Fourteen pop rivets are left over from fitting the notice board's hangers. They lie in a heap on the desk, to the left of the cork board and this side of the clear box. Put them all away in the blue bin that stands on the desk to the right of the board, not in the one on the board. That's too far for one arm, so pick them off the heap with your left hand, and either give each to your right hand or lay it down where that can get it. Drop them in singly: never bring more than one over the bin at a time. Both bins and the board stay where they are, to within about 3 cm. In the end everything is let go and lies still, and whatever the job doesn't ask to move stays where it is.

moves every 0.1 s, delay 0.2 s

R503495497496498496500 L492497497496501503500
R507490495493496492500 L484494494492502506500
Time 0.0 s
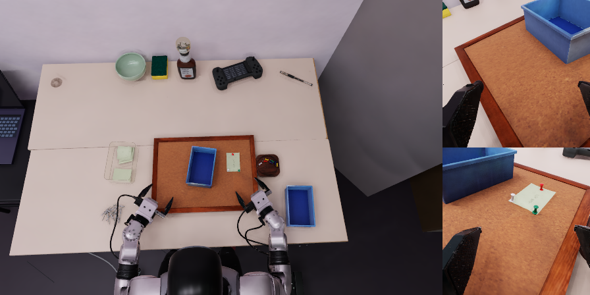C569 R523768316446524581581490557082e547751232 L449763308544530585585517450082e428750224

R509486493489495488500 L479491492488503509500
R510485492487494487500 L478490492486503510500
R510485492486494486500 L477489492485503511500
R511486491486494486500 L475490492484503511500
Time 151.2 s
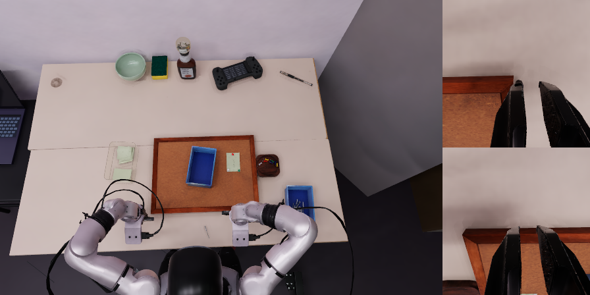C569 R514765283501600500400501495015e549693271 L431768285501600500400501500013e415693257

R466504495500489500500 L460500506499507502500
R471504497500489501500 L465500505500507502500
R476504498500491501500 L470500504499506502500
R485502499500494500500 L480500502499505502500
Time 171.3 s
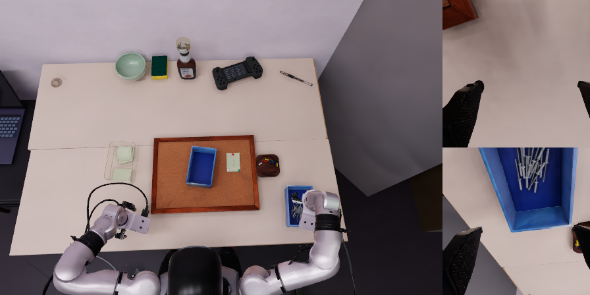C569 R574752298514598517403509524080e563693252 L422765280500600498476498403081e409695244

hold
hold
hold
hold
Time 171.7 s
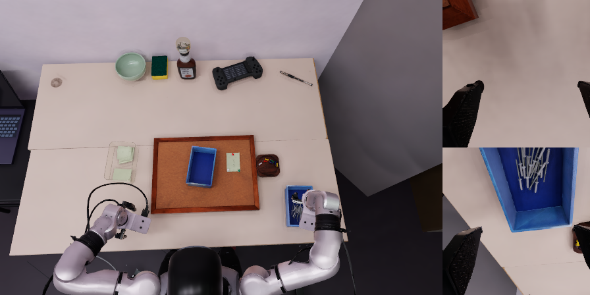C569 R574752298514598517403509524080e563693252 L422765280500600498476498403081e409695244

done
